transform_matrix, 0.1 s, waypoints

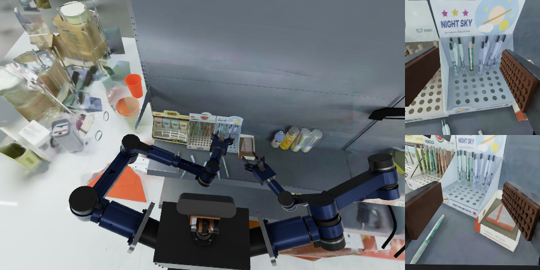R 416 -216 148, 83 49 -26, 50 -87 -1, 59. L 518 -76 185, 85 -17 -49, -20 -98 0, 59. Camera -187 9 1272, 54 2 -84, 8 -100 2
right matrix: 0.231 0.501 0.834 0.416 0.120 -0.865 0.486 -0.216 0.966 -0.012 -0.260 0.148; gripper: 0.059
left matrix: 0.484 -0.202 0.851 0.518 -0.103 -0.979 -0.173 -0.076 0.869 -0.004 -0.495 0.185; gripper: 0.059

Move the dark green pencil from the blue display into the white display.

right matrix: 0.228 0.507 0.831 0.417 0.132 -0.862 0.489 -0.217 0.965 -0.002 -0.263 0.147; gripper: 0.060
left matrix: 0.480 -0.186 0.857 0.527 -0.092 -0.982 -0.162 -0.078 0.872 -0.001 -0.489 0.178; gripper: 0.051
